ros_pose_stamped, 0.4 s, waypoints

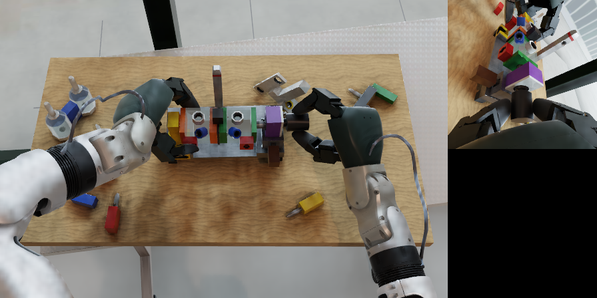R 376 -84 166, 40 82 -41, 69 3 73, 23, tips -26 63 123, -24 93 121, -53 37 50. L 368 69 166, 0 -73 -69, 100 -2 2, 53, tips 22 49 121, 24 110 119, 49 35 46. Camera 1 3 803, 46 3 -89, 1 -100 -3
right_pose: {position: {x: 0.3761, y: -0.0836, z: 0.1656}, orientation: {x: -0.441, y: -0.716, z: -0.540, w: 0.051}}
right_gripper: {position: 0.0229}
right_thumb: {thumb_x: -0.0258, thumb_y: 0.0627, thumb_z: 0.1233}
right_index: {index_x: -0.0239, index_y: 0.0934, index_z: 0.1207}
right_middle: {middle_x: -0.0525, middle_y: 0.0370, middle_z: 0.0503}
left_pose: {position: {x: 0.3682, y: 0.0686, z: 0.1656}, orientation: {x: 0.658, y: 0.641, z: -0.275, w: 0.284}}
left_gripper: {position: 0.0526}
left_thumb: {thumb_x: 0.0222, thumb_y: 0.0491, thumb_z: 0.1210}
left_index: {index_x: 0.0239, index_y: 0.1105, index_z: 0.1185}
left_middle: {middle_x: 0.0491, middle_y: 0.0347, middle_z: 0.0465}

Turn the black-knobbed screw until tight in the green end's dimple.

right_pose: {position: {x: 0.3783, y: -0.0827, z: 0.1644}, orientation: {x: -0.606, y: -0.648, z: -0.349, w: 0.302}}
right_gripper: {position: 0.0131}
right_thumb: {thumb_x: -0.0258, thumb_y: 0.0625, thumb_z: 0.1234}
right_index: {index_x: -0.0239, index_y: 0.0936, index_z: 0.1207}
right_middle: {middle_x: -0.0525, middle_y: 0.0370, middle_z: 0.0502}
left_pose: {position: {x: 0.3682, y: 0.0687, z: 0.1658}, orientation: {x: 0.657, y: 0.642, z: -0.274, w: 0.285}}
left_gripper: {position: 0.0082}
left_thumb: {thumb_x: 0.0222, thumb_y: 0.0494, thumb_z: 0.1208}
left_index: {index_x: 0.0241, index_y: 0.1113, index_z: 0.1186}
